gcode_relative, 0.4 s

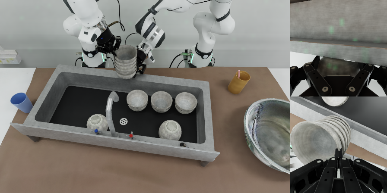R 354 -177 287, -15 27 -95, 21 -93 -30, 3. L 348 -127 135, 87 -48 -10, 48 88 -1, 86. Camera 1046 -44 895, -58 2 -81, 1 100 2

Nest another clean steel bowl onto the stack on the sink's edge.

T1 G91 G1 X0.5 Y-0.8 Z3.1 A0.0 B0.0 C0.0 S26.1
T2 G91 G1 X0.0 Y0.0 Z0.0 A0.0 B0.0 C0.0 S81.6
